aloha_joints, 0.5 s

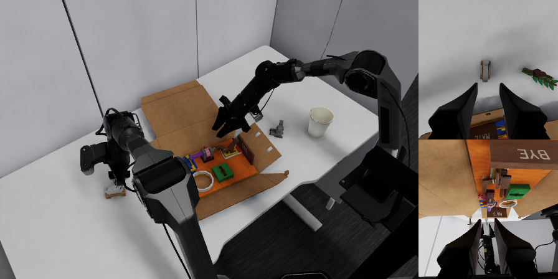R joints 21 116 -80 57 49 84, 388 -19 116, 14 69 -71, -98 19 -1, 25. L joints -6 122 -96 11 62 -78, 455 294 82, 13 16 -98, 91 -41 6, 42. Camera -128 424 879, 51 -40 -76, -62 -79 0
[-0.110, 2.126, -1.677, 0.197, 1.078, -1.358, 0.42, 0.363, 2.032, -1.390, 0.988, 0.859, 1.463, 0.25]

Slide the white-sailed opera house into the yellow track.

[-0.072, 2.160, -1.715, 0.237, 1.092, -1.311, 0.42, 0.363, 2.032, -1.390, 0.988, 0.859, 1.463, 0.25]
